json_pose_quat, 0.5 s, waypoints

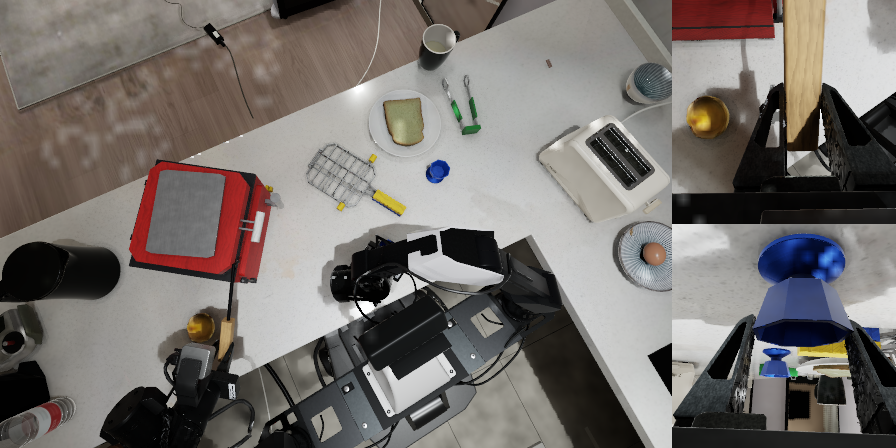R 251 -111 48, 28 -48 -83, 87 50 0, 51. L 248 279 241, 49 -42 -77, -64 -77 1, 20. Camera 246 45 865, 15 -9 -98, -50 -86 0
{"right": {"position": [0.251, -0.111, 0.048], "rotation": [0.249, 0.480, 0.829, -0.143], "gripper": 0.051}, "left": {"position": [0.248, 0.279, 0.241], "rotation": [0.120, 0.885, -0.318, 0.320], "gripper": 0.020}}

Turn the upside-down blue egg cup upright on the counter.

{"right": {"position": [0.250, -0.109, 0.042], "rotation": [0.244, 0.483, 0.828, -0.144], "gripper": 0.069}, "left": {"gripper": 0.000}}
